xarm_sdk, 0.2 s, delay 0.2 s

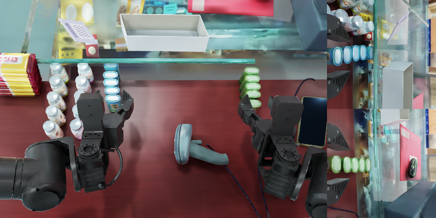R 468 -260 115, 81 -5 -58, -6 -100 0, 55. L 489 112 101, 82 0 -58, 0 -100 0, 57. Camera 149 2 868, 37 -3 -93, -1 -100 2
right.set_servo_cartesian([467.8, -259.9, 114.9, -179.8, -54.6, -3.6])
right.set_gripper_position(433)
left.set_servo_cartesian([488.5, 111.7, 101.3, 179.8, -54.8, 0.4])
left.set_gripper_position(449)

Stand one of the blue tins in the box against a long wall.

right.set_servo_cartesian([467.7, -259.8, 114.9, -179.8, -54.6, -3.7])
right.set_gripper_position(439)
left.set_servo_cartesian([493.4, 111.4, 91.0, 179.7, -54.8, 0.3])
left.set_gripper_position(442)
